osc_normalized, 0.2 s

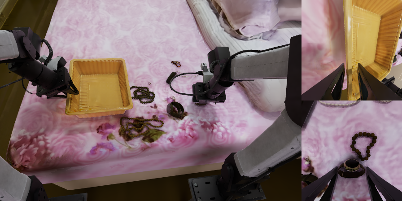R 320 -277 24, 32 -4 -95, -10 -99 0, 65. L 345 205 80, 18 -39 -90, 7 -91 41, 33. Camera -69 21 561, 59 -14 -79, -14 -99 7

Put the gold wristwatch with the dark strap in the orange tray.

[0.002, -0.001, 0.004, -0.005, 0.004, -0.008, -0.19, 0.002, 0.012, 0.000, 0.012, -0.001, 0.000, 0.46]
